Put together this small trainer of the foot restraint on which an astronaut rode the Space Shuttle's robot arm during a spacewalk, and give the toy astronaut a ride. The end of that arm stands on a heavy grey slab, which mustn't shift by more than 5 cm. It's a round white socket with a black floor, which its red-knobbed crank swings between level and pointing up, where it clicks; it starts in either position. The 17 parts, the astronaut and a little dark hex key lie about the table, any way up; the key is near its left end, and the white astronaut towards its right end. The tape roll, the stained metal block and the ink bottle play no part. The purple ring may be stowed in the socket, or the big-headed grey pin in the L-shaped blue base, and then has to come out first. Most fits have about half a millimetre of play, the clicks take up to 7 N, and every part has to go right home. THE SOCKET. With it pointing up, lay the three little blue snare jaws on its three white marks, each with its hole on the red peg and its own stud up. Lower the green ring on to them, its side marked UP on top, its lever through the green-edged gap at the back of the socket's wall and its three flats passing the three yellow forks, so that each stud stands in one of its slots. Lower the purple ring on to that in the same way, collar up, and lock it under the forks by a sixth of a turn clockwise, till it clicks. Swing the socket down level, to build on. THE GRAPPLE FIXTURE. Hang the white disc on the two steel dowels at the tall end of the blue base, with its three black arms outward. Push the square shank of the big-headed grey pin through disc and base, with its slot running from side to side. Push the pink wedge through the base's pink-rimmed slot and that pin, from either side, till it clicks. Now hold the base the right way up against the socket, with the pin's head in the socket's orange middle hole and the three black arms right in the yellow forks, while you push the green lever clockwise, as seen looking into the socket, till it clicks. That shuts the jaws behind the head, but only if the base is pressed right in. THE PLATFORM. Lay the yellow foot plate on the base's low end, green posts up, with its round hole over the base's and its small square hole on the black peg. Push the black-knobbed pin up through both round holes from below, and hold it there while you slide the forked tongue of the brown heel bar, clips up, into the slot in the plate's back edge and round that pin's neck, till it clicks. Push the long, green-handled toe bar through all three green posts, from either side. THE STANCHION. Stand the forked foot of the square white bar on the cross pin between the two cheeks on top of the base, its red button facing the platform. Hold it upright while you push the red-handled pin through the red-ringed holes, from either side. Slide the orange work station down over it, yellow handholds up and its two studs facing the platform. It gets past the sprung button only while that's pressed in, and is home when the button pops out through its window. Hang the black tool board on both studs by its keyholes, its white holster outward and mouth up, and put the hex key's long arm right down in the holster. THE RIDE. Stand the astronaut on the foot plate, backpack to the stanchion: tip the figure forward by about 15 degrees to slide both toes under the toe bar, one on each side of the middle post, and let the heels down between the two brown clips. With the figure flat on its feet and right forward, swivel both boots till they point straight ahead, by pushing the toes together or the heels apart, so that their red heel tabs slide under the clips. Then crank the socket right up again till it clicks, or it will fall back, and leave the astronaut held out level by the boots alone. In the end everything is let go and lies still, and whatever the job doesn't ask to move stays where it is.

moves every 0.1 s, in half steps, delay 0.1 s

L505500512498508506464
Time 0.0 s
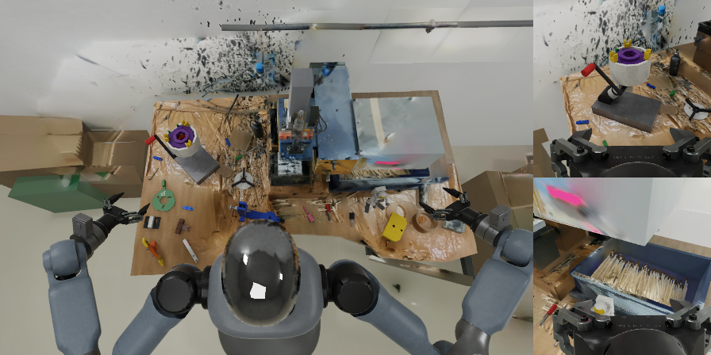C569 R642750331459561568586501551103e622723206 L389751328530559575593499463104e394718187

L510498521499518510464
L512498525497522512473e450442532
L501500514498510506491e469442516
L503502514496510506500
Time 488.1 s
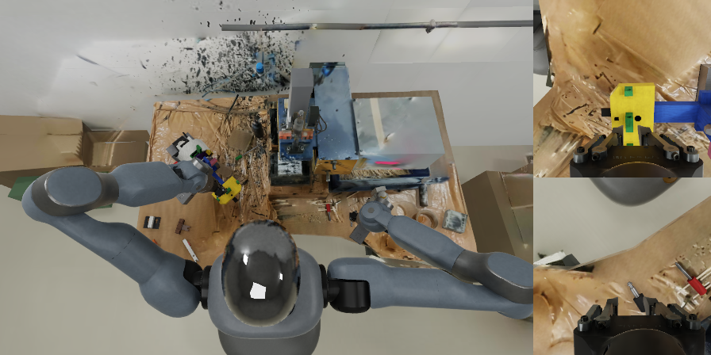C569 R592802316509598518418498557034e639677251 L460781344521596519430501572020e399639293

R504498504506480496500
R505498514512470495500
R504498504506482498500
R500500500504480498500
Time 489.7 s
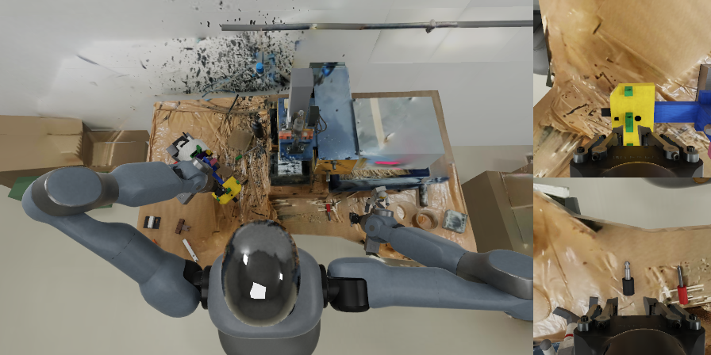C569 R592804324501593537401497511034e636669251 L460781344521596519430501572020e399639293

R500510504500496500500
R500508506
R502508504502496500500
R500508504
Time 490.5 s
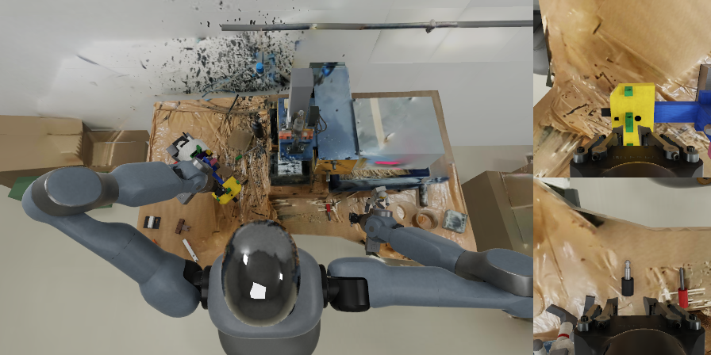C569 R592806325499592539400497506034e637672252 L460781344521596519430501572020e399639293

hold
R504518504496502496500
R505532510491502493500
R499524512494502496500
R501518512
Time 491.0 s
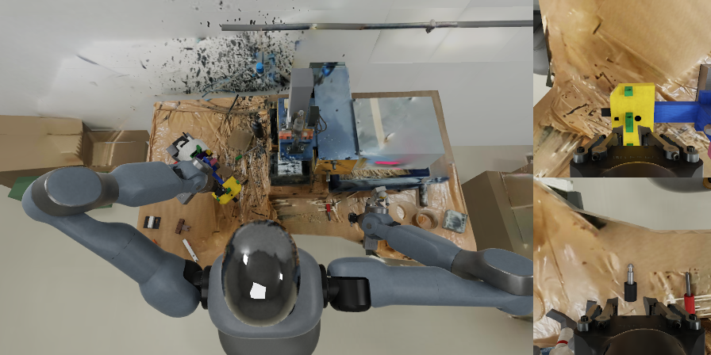C569 R592810326502594535400500507034e639679253 L460781344521596519430501572020e399639293

R503520510
R501520508
R500516506
R502510506500500498500
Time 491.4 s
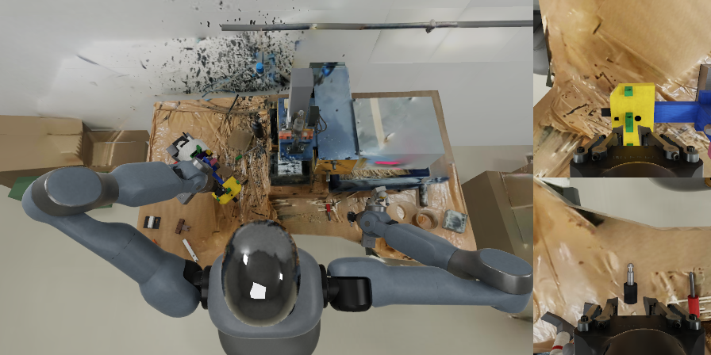C569 R592814327502594535400500507034e640684253 L460781344521596519430501572020e399639293

R502510504
R500510506
R500512504
R500506504
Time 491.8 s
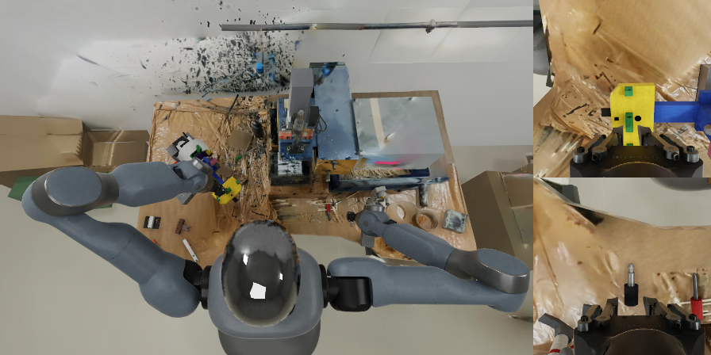C569 R592816328503594534400501507034e641688254 L460781344521596519430501572020e399639293

R500504502
R500506504
R500504504
hold
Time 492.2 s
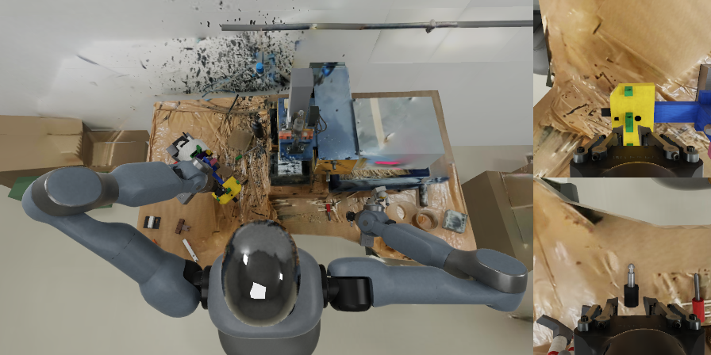C569 R592817329503594534400501507034e641689254 L460781344521596519430501572020e399639293

hold
hold
R502500500500500500473
R500500500500500500473
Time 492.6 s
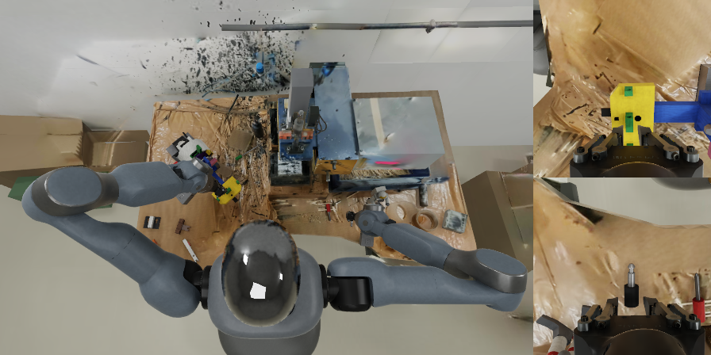C569 R592817329503594534400501507026e641689254 L460781344521596519430501572020e399639293

R500500500500500500481
R502500500500500500488
R500500500500500500488
R500500500500500500488
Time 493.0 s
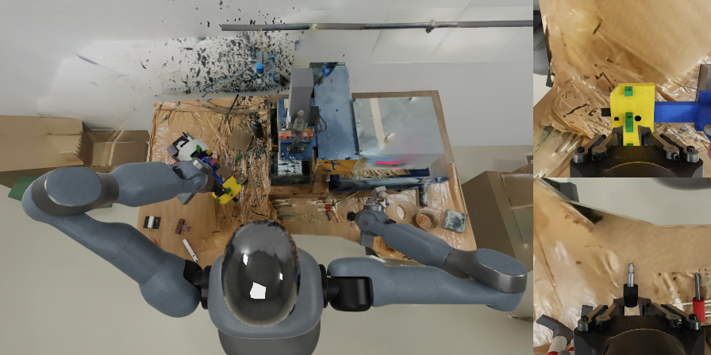C569 R592817329503594534400501507019e641689254 L460781344521596519430501572020e399639293

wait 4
R500488500 L496498498500494500540
R500476500 L490496495498488498540
R500468502 L487494493498486498540
R498468502 L485496493498484500527
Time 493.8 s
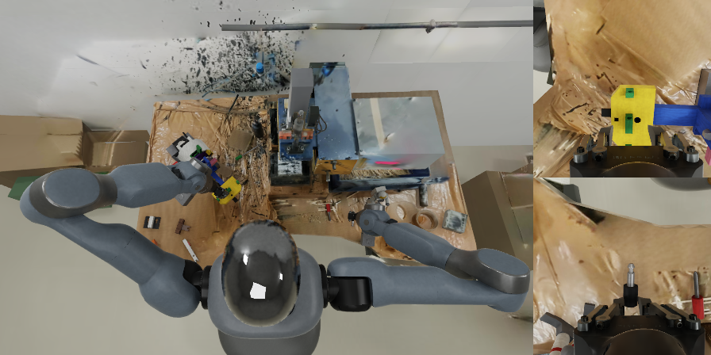C569 R593814328503594534400501507019e640686253 L458780343521596519426502567060e398639291

R498468502 L485496491498486500516
R496480502 L481494489496480500507
R498492502 L475492488496474500500
R498498502 L479494488496478500500
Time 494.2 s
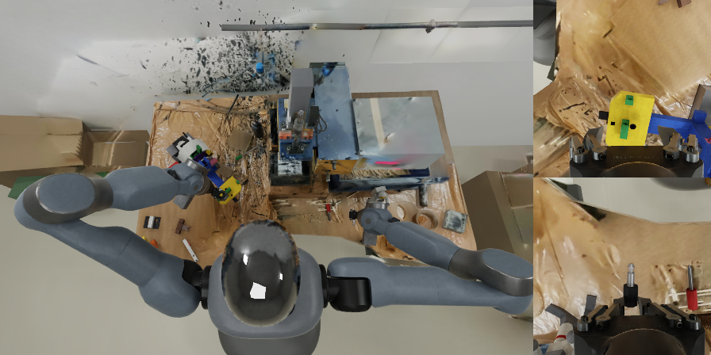C569 R593810328503594534400501507019e640682253 L455780342518596520418504557076e397638288

L479496486496476500500
L475498486496472500500
L479498488496478500500
L479498490496478500500
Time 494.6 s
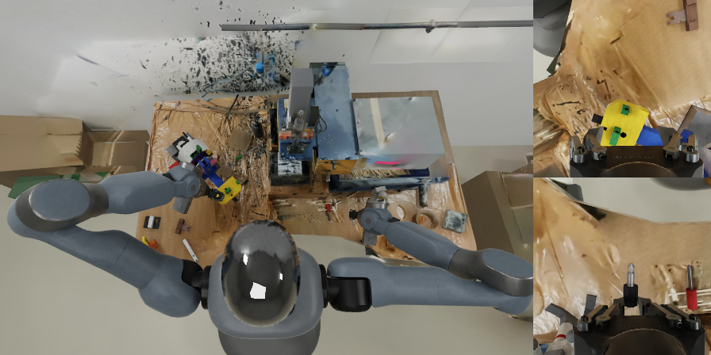C569 R593810329503594534400501507019e640682253 L450779339514597519408506539076e396637284

L475498488496474500500
L477500488498478500500e486504481
L479500488498476498500e485506483
L477502486496472498500
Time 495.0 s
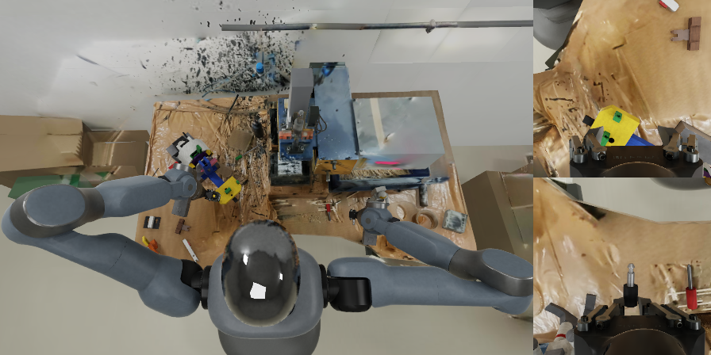C569 R593810329503594534400501507019e640682253 L446779337511597519403506524076e395636282

L477502490496478500500
L479502488496478500500
L477502488496472500500
L479502488496476500500e481512485
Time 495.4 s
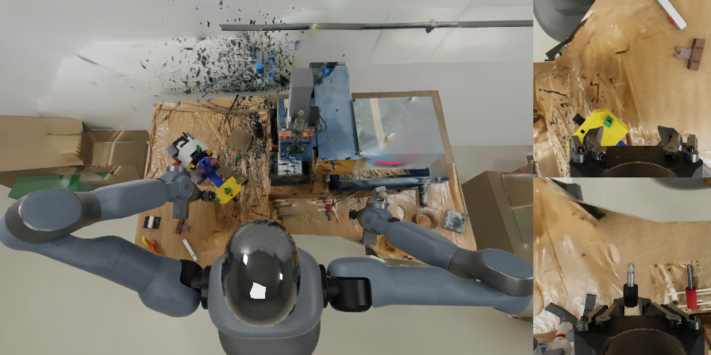C569 R592810329503594534400501507019e640682253 L442779334508598518400508505076e394636279

L477504488496478500500e475516484
L479506486496474498500
L479506488496478500500
L479506488496478500500
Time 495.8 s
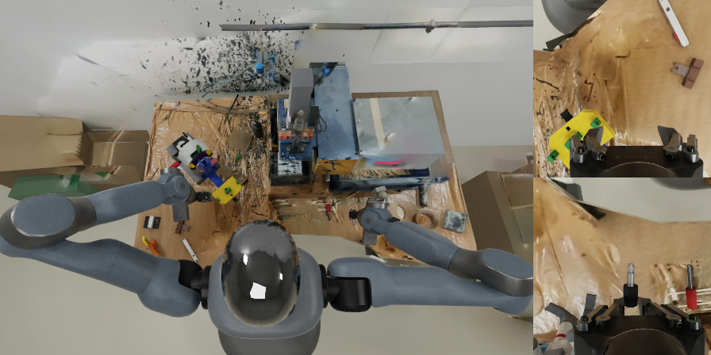C569 R592810329503594534400501507019e640682253 L437780332505598517401508487076e390638276

L477508488496474498500e477516486
L477508488496476498500e473522484
L479508488496476500500
L477508490496474500500
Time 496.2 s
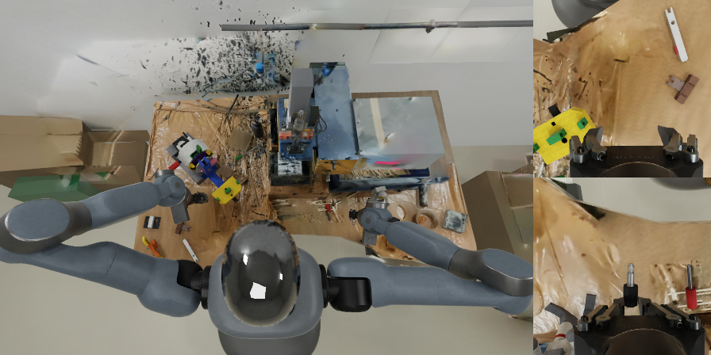C569 R592810329503594534400501507019e640682253 L432782329503599514406507468076e387641274

L479508490496476500500e477522486
L477510490496476500500e471528484
L479510490496476498500
L477510490496476500500
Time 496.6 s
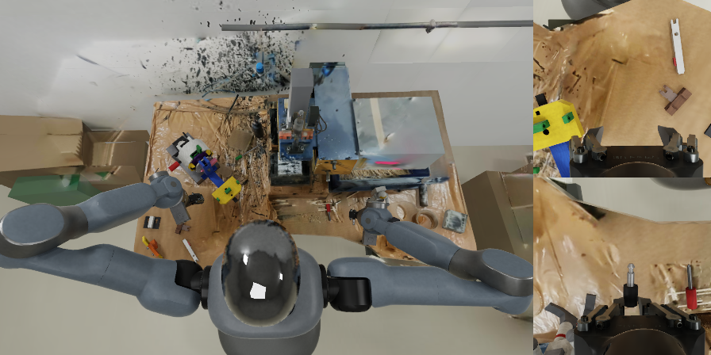C569 R592810329503594534400501507019e640682253 L429784326501599511412506453076e384644272

L475512490498476500500
L475514488496474500500e473530482
L477514488496476498500e469536482
L481514493498476498500
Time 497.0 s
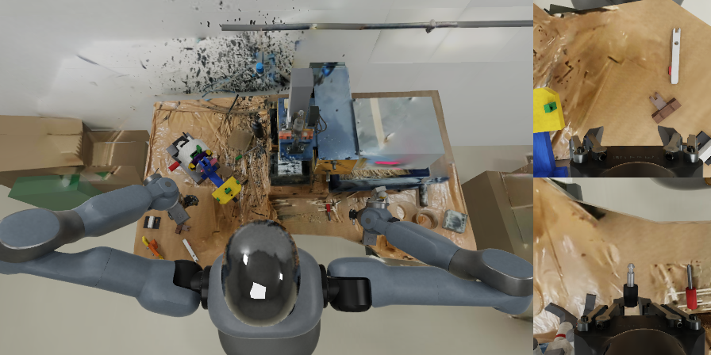C569 R592810329503594534400501507019e640682253 L424786323499600509422505438076e380647270

L477514490496474500500
L477516488494476500500
L477518486494476500500e475532486
L477518486496476500500e472538480
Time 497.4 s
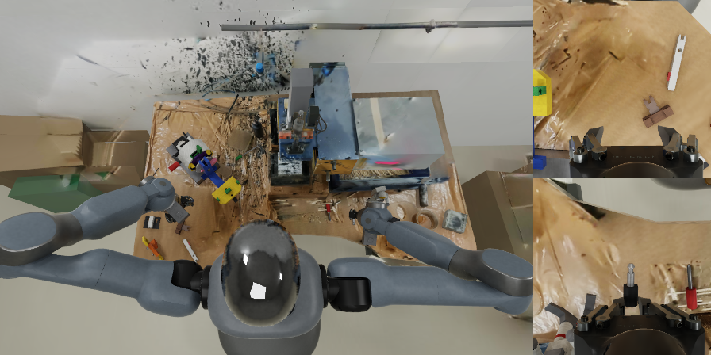C569 R592810329503594534400501507019e640682253 L419789321498600506434503425076e377650268

L479518490496476498500
L486510495498484498500
L483512493498484500500
L483516489496480500500
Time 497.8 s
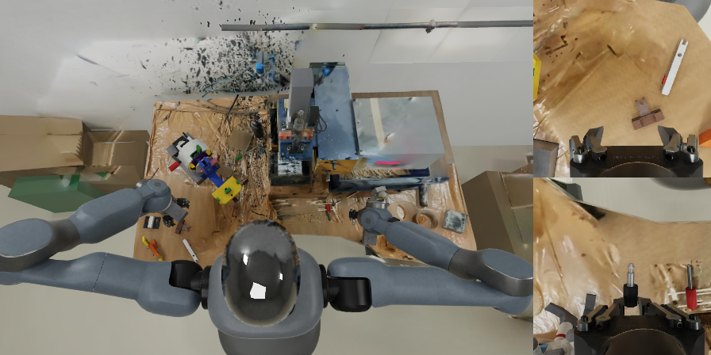C569 R592810329503594534400501507019e640682253 L416792319498600503445502416076e374656266

L479518490496478500500
L483514491496484500500e487522489
L485514491498486498500e487522489
L485516493498482498500
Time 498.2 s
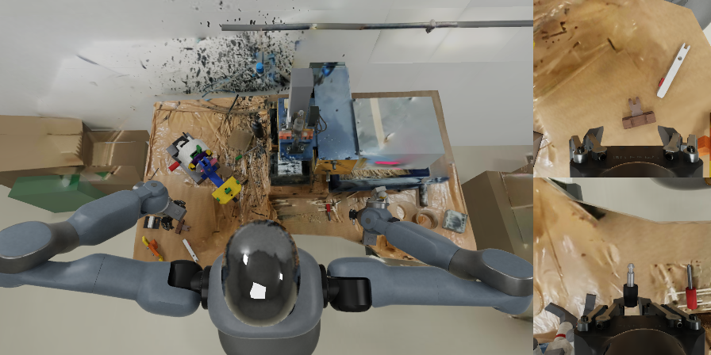C569 R592810329503594534400501507019e640682253 L413795317498600501457500410076e372659265

L483516493498482500500
L483516493498484500500
L489512493498488500500
L494512496498492500500
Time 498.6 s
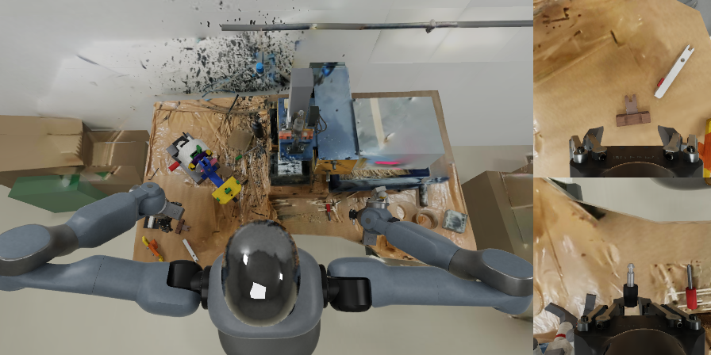C569 R592810329503594534400501507019e640682253 L410798316498600499467499405076e371661263

L496516498
L496518498498496500500
L496514498
L496512498500496500500
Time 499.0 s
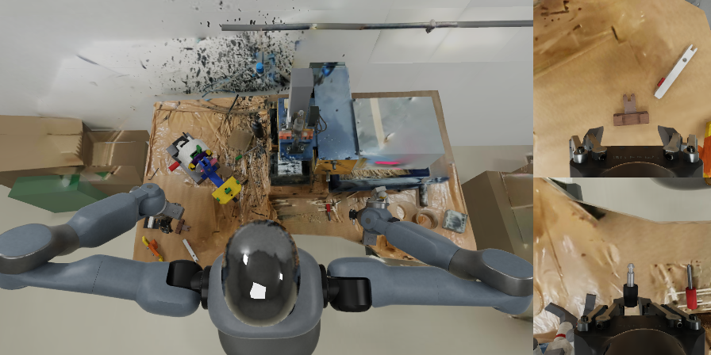C569 R592810329503594534400501507019e640682253 L409800315498600498471498404076e370663264

L496512498
L496514496498496500500e501500510
L498512496e503500510
L496510498
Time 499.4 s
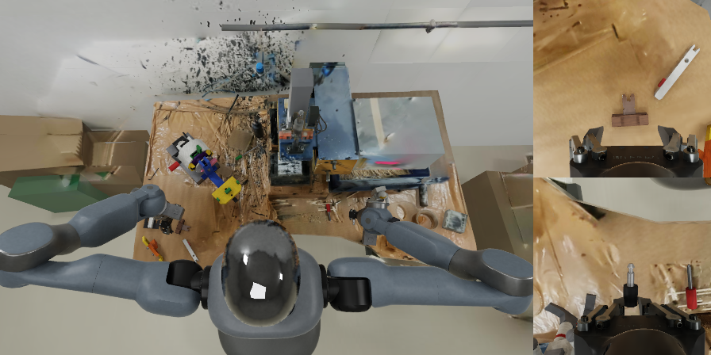C569 R592810329503594534400501507019e640682253 L408803315498600498473497404076e369664265

L496510500500498500500
L496510500
L498510500500496500500
L498510498
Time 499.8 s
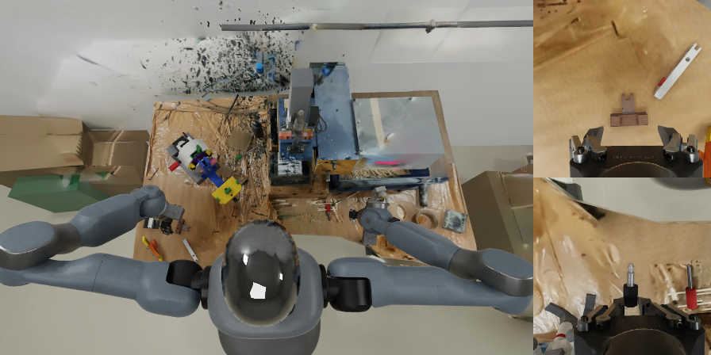C569 R592810329503594534400501507019e640682253 L408805315498600497475497403076e369665266

L498510498
L498510498500498498500
L496512498500496498500
L496508498
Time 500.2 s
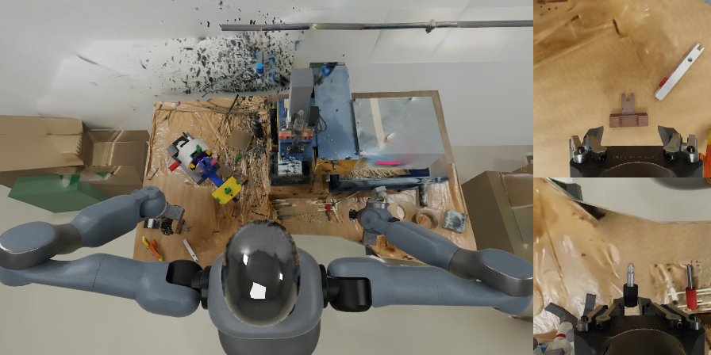C569 R592810329503594534400501507019e640682253 L408806314499600498476497403076e369667266

L498504498
hold
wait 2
L500512498
L500518500
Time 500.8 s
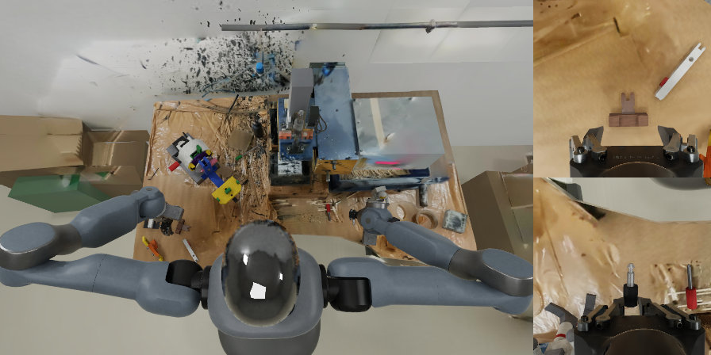C569 R592810329503594534400501507019e640682253 L407808314499600497477497403076e368668266

L500520502502498500500
L498518502
L500514500502500500500
L500512502
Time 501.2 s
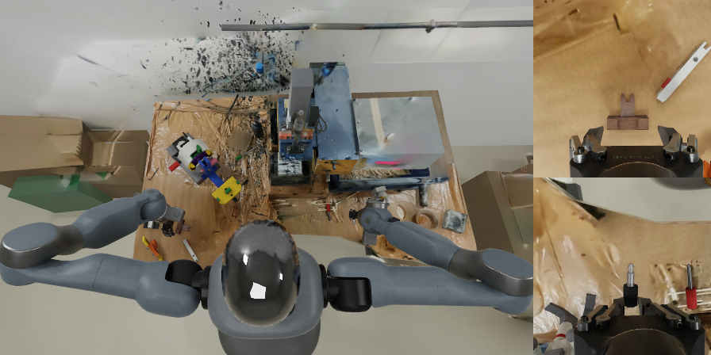C569 R592810329503594534400501507019e640682253 L407811314499600498478498402076e367671266

L500512502
L498512502
L498510502
L500510502
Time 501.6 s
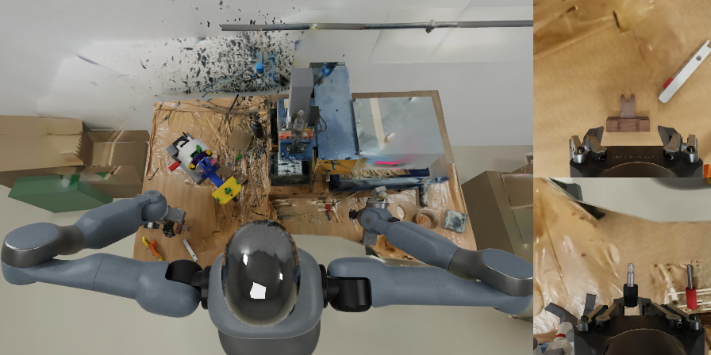C569 R592810329503594534400501507019e640682253 L407814314499600498478498402076e367673267

L500510502
L500508502
L498508504502500500500
L500506504
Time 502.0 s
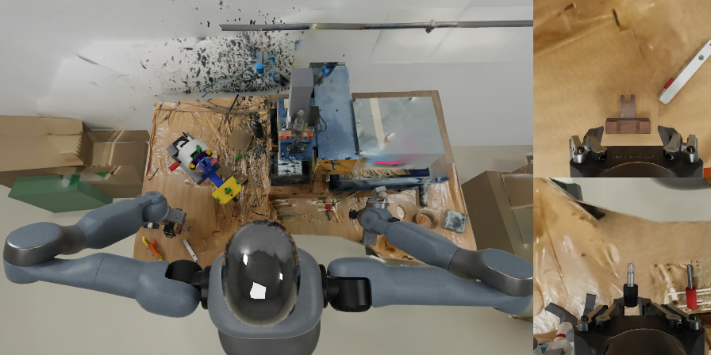C569 R592810329503594534400501507019e640682253 L407815314500600499478499402076e366675267

L500508502
L500508502
L498510502
L498508502e493518488
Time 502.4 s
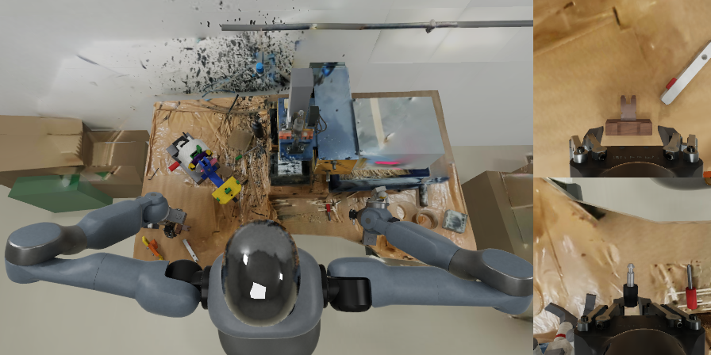C569 R592810329503594534400501507019e640682253 L407817314500600499478499402076e366677267

L500506502e493520487
L502506500
hold
hold
